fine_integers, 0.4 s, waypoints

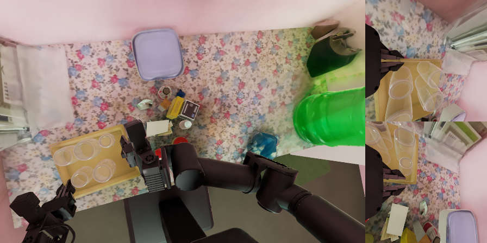R 309 170 81, 46 26 -85, 21 -96 -17, 18. L 188 392 32, 53 -11 -84, 15 -96 22, 6. Camera 327 145 782, 1 -24 -97, -18 -96 24
30923,16989,8094,-28155,-2438,-7259,1839,18753,39177,3175,28416,3029,7953,587

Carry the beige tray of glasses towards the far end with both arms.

30826,17408,4299,-28230,-2168,-7245,1842,18651,39090,2983,28403,3051,7886,0
